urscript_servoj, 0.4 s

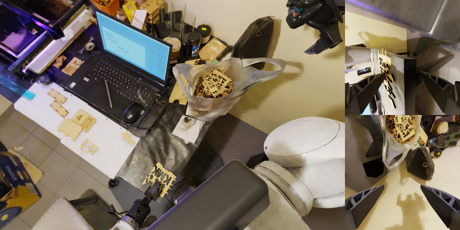R joints -68 72 55 -119 48 1 66, 208 -479 434, 5 -23 -97, 96 -26 11, 89. L joints 72 -23 10 -107 66 10 15, 128 88 -26, 28 -75 -60, -21 56 -80, 90. Camera 113 7 848, 26 -19 -95, -59 -81 0
servoj([-1.1803, 1.2547, 0.9544, -2.0804, 0.8430, 0.0130, 1.1501]) # right
rq_move(3) # right
servoj([1.2601, -0.4018, 0.1811, -1.8623, 1.1549, 0.1695, 0.2612]) # left
rq_move(0) # left

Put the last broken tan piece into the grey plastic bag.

servoj([-1.1571, 1.2675, 0.8954, -2.0694, 0.8180, 0.0284, 1.1293]) # right
rq_move(0) # right
servoj([1.2665, -0.3830, 0.1878, -1.8504, 1.1562, 0.1674, 0.2672]) # left
rq_move(6) # left
